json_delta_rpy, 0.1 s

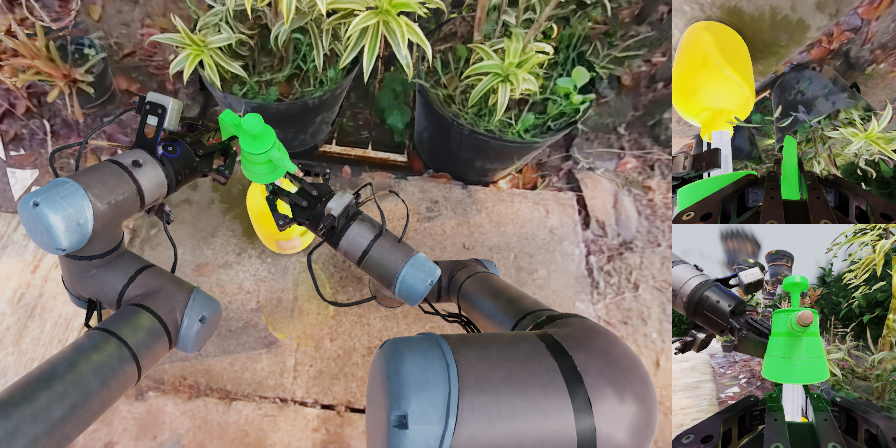R 595 91 252, 57 82 -2, 82 -57 0, 24. L 644 161 285, 76 -39 -53, 58 77 26, 20. Camera 264 -44 867, 37 3 -93, 7 -100 0

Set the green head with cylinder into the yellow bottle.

{"right": {"position": {"x": 0.0, "y": 0.0, "z": -1.4}, "rotation": {"roll": 0.2, "pitch": -0.3, "yaw": 0.0}, "grip": 0.00}, "left": {"position": {"x": 0.0, "y": 0.0, "z": -1.5}, "grip": 0.00}}
